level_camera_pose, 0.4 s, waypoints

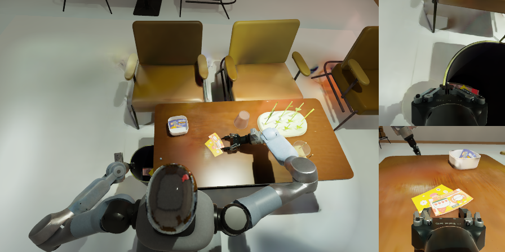R 227 1173 544, -84 53 7, 8 0 100, 67. L -350 1275 439, 2 90 43, 99 -8 13, 4. Camera 1778, 1 87 50, 100 -2 0
R557793386416553507508500600067 L412819360502590543599492513004

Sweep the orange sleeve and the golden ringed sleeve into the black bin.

R551794386415553501501500600066 L412819360502590543599492513000
